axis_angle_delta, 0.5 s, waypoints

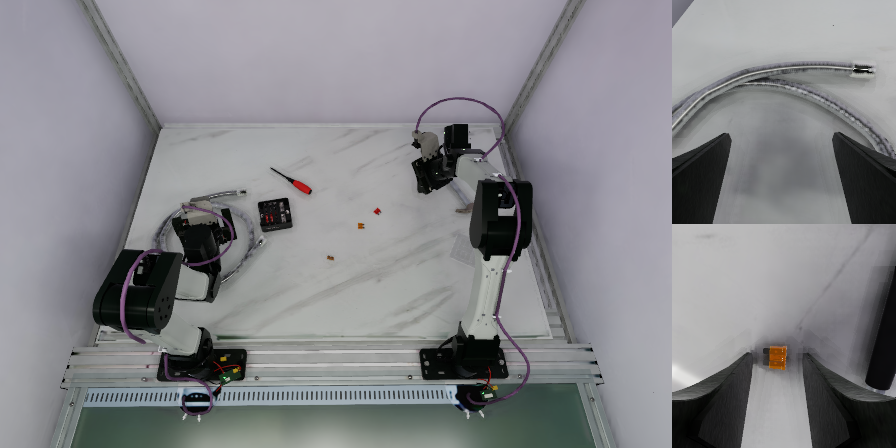R 509 -276 18, 48 31 -82, 54 -84 0, 42. L 356 335 63, 94 26 -21, 25 -97 -6, 84. Camera -169 5 945, 50 -1 -86, -1 -100 1

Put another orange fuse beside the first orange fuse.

right position: 0.1 -0.1 0.9; rotation: -0.02 -0.97 0.24 0.6; gripper: 0.0
left position: 0.0 0.0 0.0
